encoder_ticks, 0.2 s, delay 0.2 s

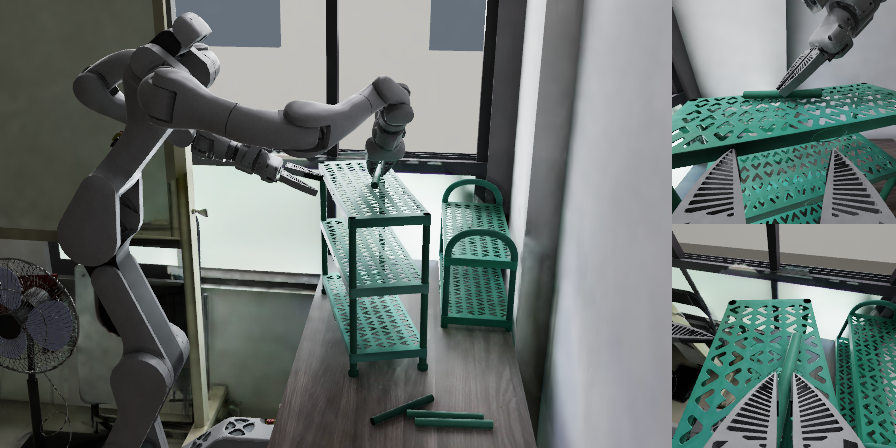R joints 26 -13 -75 -81 38 -42 55, 457 259 464, -16 68 -71, 97 23 -1, 17. L joints 141 -5 -9 -159 -5 -2 -7, 287 263 420, 93 0 -36, -1 -100 -3, 119. Camera 538 -1770 1049, -9 94 -34, 100 10 0
2342,1902,1200,1122,2482,1569,2673,17,3654,1994,1950,243,1990,2029,1967,119

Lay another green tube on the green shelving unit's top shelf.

2357,1883,1210,1104,2489,1556,2686,39,3654,1994,1950,243,1990,2029,1967,118
